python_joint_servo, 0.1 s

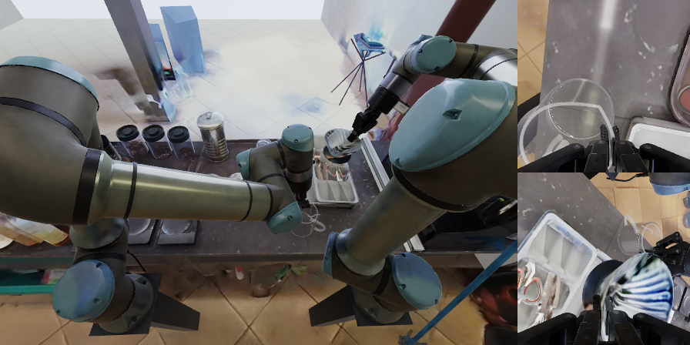R joints 65 -87 95 -71 -72 -59, 437 -350 280, -27 46 -85, -43 73 53, 6. L joints 15 -72 105 -132 -94 5, 270 -167 132, 0 -18 -98, 98 17 -3, 5. Camera -106 -4 772, 63 -3 -78, -3 -100 1
right.servo_j([1.138, -1.522, 1.657, -1.243, -1.263, -1.023])
right.gripper.move(0.006)
left.servo_j([0.257, -1.264, 1.825, -2.312, -1.633, 0.095])
left.gripper.move(0.005)

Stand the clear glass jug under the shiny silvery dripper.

right.gripper.move(0.000)
left.servo_j([0.316, -1.413, 1.989, -2.315, -1.659, 0.247])
left.gripper.move(0.000)
